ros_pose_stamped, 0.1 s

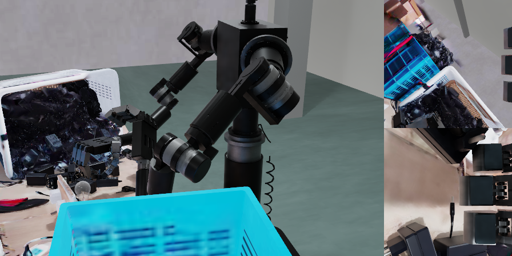R 571 -47 116, 2 19 -98, -100 8 0, 6, tips -112 -72 125, -95 -94 121, -62 -98 114, -40 -117 107. L 472 145 342, 77 -54 -34, 28 -20 94, 80, tips -112 53 139, -133 143 138, -108 163 138, -83 182 130. Base. Camera 516 1533 887, -19 -92 -34, -98 20 0
right_pose: {position: {x: 0.5713, y: -0.0471, z: 0.1164}, orientation: {x: -0.674, y: 0.732, z: 0.065, w: 0.071}}
right_gripper: {position: 0.0059}
right_thumb: {thumb_x: -0.1119, thumb_y: -0.0719, thumb_z: 0.1249}
right_index: {index_x: -0.0953, index_y: -0.0941, index_z: 0.1210}
right_middle: {middle_x: -0.0616, middle_y: -0.0983, middle_z: 0.1145}
right_ring: {ring_x: -0.0402, ring_y: -0.1171, ring_z: 0.1073}
left_pose: {position: {x: 0.4716, y: 0.1446, z: 0.3423}, orientation: {x: 0.726, y: 0.377, z: 0.266, w: 0.510}}
left_gripper: {position: 0.0797}
left_thumb: {thumb_x: -0.1121, thumb_y: 0.0531, thumb_z: 0.1389}
left_index: {index_x: -0.1333, index_y: 0.1430, index_z: 0.1375}
left_middle: {middle_x: -0.1083, middle_y: 0.1631, middle_z: 0.1376}
left_ring: {ring_x: -0.0833, ring_y: 0.1816, ring_z: 0.1298}
base: {forward: 0.0000, left: 0.0000, turn_left: 0.000}

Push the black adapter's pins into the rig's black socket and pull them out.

right_pose: {position: {x: 0.5664, y: -0.0434, z: 0.1263}, orientation: {x: -0.677, y: 0.724, z: 0.090, w: 0.097}}
right_gripper: {position: 0.0048}
right_thumb: {thumb_x: -0.1120, thumb_y: -0.0718, thumb_z: 0.1251}
right_index: {index_x: -0.0958, index_y: -0.0947, index_z: 0.1213}
right_ring: {ring_x: -0.0403, ring_y: -0.1173, ring_z: 0.1074}
left_pose: {position: {x: 0.4672, y: 0.1427, z: 0.3430}, orientation: {x: 0.726, y: 0.377, z: 0.266, w: 0.510}}
left_gripper: {position: 0.0792}
left_thumb: {thumb_x: -0.1122, thumb_y: 0.0527, thumb_z: 0.1391}
left_index: {index_x: -0.1330, index_y: 0.1426, index_z: 0.1376}
left_middle: {middle_x: -0.1080, middle_y: 0.1627, middle_z: 0.1377}
left_ring: {ring_x: -0.0830, ring_y: 0.1813, ring_z: 0.1299}
base: {forward: -0.0001, left: 0.0000, turn_left: 0.000}
